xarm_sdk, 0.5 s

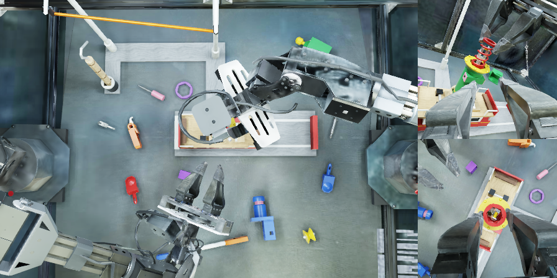R 81 -12 226, -23 43 -87, 88 47 -1, 26. L -5 10 199, 95 -31 -1, -27 -82 51, 26. Camera -3 4 857, 8 2 -100, 1 -100 -2
right.set_servo_cartesian([81.3, -11.9, 226.2, -179.6, -29.1, 117.7])
right.set_gripper_position(388)
left.set_servo_cartesian([-5.5, 10.2, 198.9, 91.2, -59.3, 70.6])
left.set_gripper_position(386)

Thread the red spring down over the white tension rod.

right.set_servo_cartesian([81.3, -9.8, 242.7, -180.0, -29.8, 117.6])
right.set_gripper_position(0)
left.set_servo_cartesian([-5.5, 10.0, 198.8, 91.1, -59.3, 70.6])
left.set_gripper_position(392)
